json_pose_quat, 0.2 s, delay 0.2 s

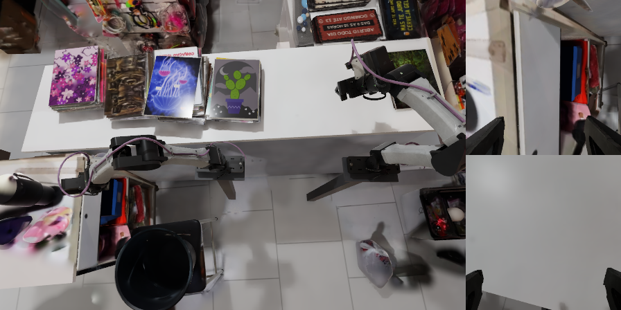R 258 -182 200, 45 15 -88, 34 -94 1, 89. L -74 832 38, 22 54 -81, 8 -84 -53, 59. Camera -250 195 1048, 27 6 -96, 2 -100 -5
{"right": {"position": [0.258, -0.182, 0.200], "rotation": [0.036, -0.956, -0.167, -0.240], "gripper": 0.089}, "left": {"position": [-0.074, 0.832, 0.038], "rotation": [0.281, -0.952, -0.008, -0.120], "gripper": 0.059}}

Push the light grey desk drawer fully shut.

{"done": true}
